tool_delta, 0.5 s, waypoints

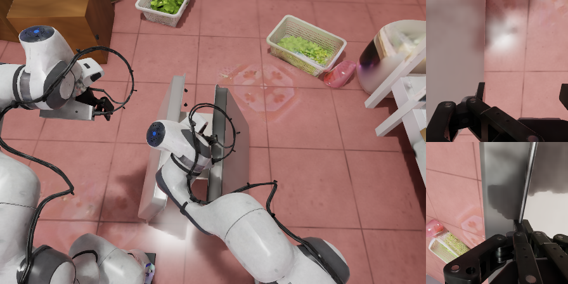R 14 899 447, 44 83 34, -89 45 5, 5. L -367 752 459, 0 100 0, -100 0 4, 88. Camera 1259, 2 89 45, 100 -3 0

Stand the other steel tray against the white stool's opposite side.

R496498498499503500539 L500500501500500500501
